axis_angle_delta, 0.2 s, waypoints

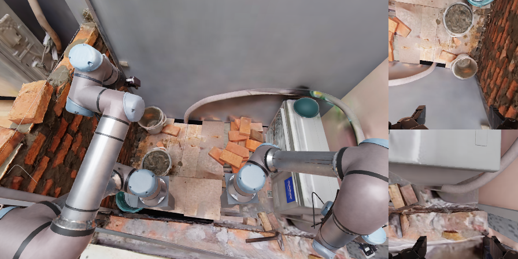R -232 -733 522, -3 -24 -97, -12 -96 24, 88. L 375 297 1016, 46 0 -89, 0 100 0, 88. Camera -186 2 1619, 48 0 -88, -3 -100 -2

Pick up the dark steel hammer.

right position: -5.6 7.3 -9.8; rotation: 0.14 -0.16 -0.98 23.4
